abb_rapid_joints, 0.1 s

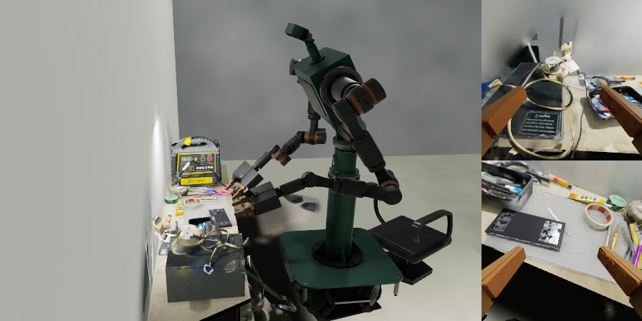R joints 125 -111 34 68 -46 -57 -134, 413 -6 92, 74 18 -65, 36 -92 14, 70. L joints -84 -93 106 -133 31 32 -20, 429 436 227, 94 2 -34, 2 -100 -2, 72. Camera 550 1778 898, -9 -93 -34, -99 10 0
T_ROB_R: MoveAbsJ [125.3,-111.4,34.2,67.5,-45.7,-56.9,-133.6], vmax, fine, tool0;
T_ROB_R: g_MoveTo 70.2;
T_ROB_L: MoveAbsJ [-84.3,-92.6,105.7,-133.4,31.0,31.8,-19.8], vmax, fine, tool0;
T_ROB_L: g_MoveTo 72.0;

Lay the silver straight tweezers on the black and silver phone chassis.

T_ROB_R: MoveAbsJ [128.0,-111.6,35.2,66.8,-40.6,-55.9,-137.8], vmax, fine, tool0;
T_ROB_R: g_MoveTo 66.7;
